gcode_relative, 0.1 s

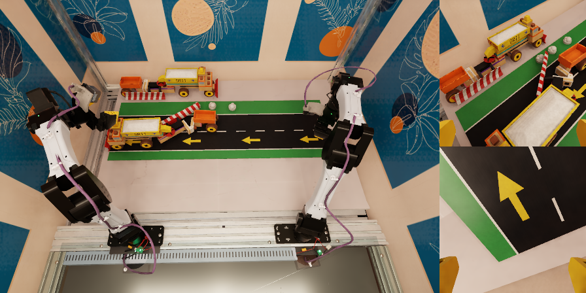R 398 -433 116, -1 -2 -100, 87 -49 0, 86. L 380 386 289, 73 -54 -43, -63 -77 -11, 92. Camera -166 -1 943, 50 -1 -87, -1 -100 0

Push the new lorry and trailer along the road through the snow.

T1 G91 G1 X0.0 Y0.0 Z0.0 A0.0 B0.0 C0.0 S86.4
T2 G91 G1 X4.6 Y1.1 Z-1.0 A-1.1 B0.1 C-1.0 S93.0
